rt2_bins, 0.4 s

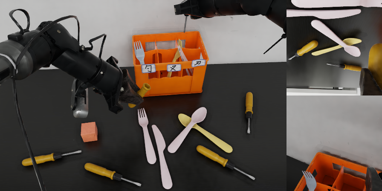R 556 -60 257, 76 40 -50, 43 -90 -7, 15. L 393 68 130, 9 -64 -76, 99 12 1, 17. Camera 22 38 557, 66 2 -75, -1 -100 -4

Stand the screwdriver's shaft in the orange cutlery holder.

0 151 126 85 117 131 125 255 153 157 114 193 89 47 255
